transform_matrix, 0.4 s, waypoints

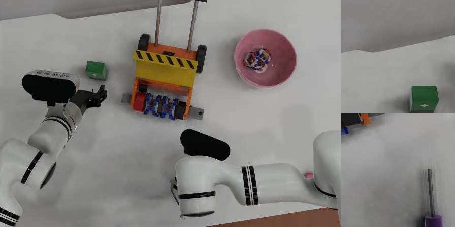R 213 -50 15, 7 -4 -100, -50 -87 0, 20. L 471 154 83, 62 -19 -76, -30 -95 0, 58. Camera 152 9 975, 25 -4 -97, -15 -99 0
right matrix: 0.864 -0.499 0.070 0.213 -0.498 -0.867 -0.038 -0.050 0.080 -0.003 -0.997 0.015; gripper: 0.020
left matrix: 0.728 -0.298 0.618 0.471 -0.225 -0.955 -0.195 0.154 0.648 0.002 -0.762 0.083; gripper: 0.058

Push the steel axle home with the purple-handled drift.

right matrix: 0.882 -0.466 0.072 0.214 -0.465 -0.885 -0.035 -0.056 0.080 -0.003 -0.997 0.032; gripper: 0.000
left matrix: 0.728 -0.298 0.618 0.471 -0.225 -0.955 -0.195 0.153 0.648 0.002 -0.762 0.083; gripper: 0.059
